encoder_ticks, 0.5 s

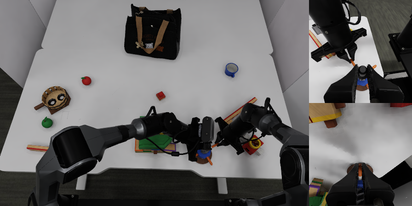R joints -3 97 -44 17 50 50, 232 -253 50, -13 24 -96, -88 -47 0, 7. L joints -59 117 -83 -57 32 84, 198 -188 127, -10 -74 -67, -99 14 0, 17. Camera -3 -9 848, 44 1 -90, 3 -100 0
2016,3151,1546,2243,2618,2614,7,1381,3382,1103,1400,2407,3002,17

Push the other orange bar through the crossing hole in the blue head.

2033,3142,1557,2257,2609,2628,0,1381,3401,1119,1414,2406,3006,0
